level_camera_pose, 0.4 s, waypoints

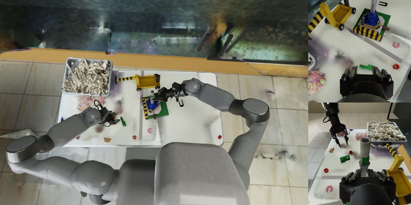R 6 1174 421, -75 66 1, 0 -1 100, 22. L -226 1259 310, 35 90 24, 57 0 -82, 46. Camera 1388, 1 95 31, 100 -1 0
R501794355425566501500499600022 L443815327535590524557500418046

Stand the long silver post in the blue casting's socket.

R502796355425566501500499600000
